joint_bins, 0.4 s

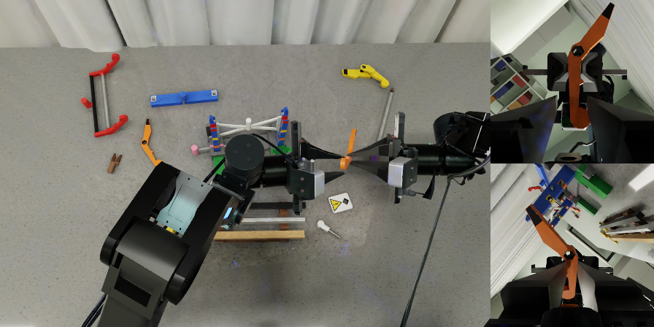R joints -17 129 74 -48 -73 -145, 382 -194 160, 21 94 -28, -78 -1 -63, 12. L joints -33 144 70 71 57 41, 365 -155 177, 1 -100 -3, 78 -1 63, 29. Camera 148 36 761, 37 -4 -93, -9 -100 0

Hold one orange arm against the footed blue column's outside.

128 128 128 128 128 128 0 124 131 135 124 125 128 75
